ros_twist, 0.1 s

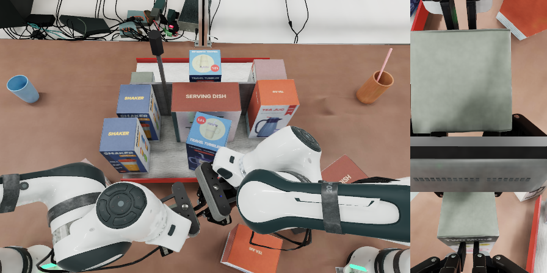R 145 16 228, -25 57 -78, 92 39 0, 15. L 102 106 192, 1 -7 -100, -93 -38 2, 45. Camera 23 10 926, 44 -1 -90, 0 -100 2

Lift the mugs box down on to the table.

right_twist: {linear: {x: -0.145, y: 0.101, z: -0.113}, angular: {x: 0.04, y: 0.03, z: 0.02}}
right_gripper: {position: 0.014}
left_twist: {linear: {x: -0.157, y: 0.083, z: -0.150}, angular: {x: 0.02, y: 0.16, z: 0.02}}
left_gripper: {position: 0.045}
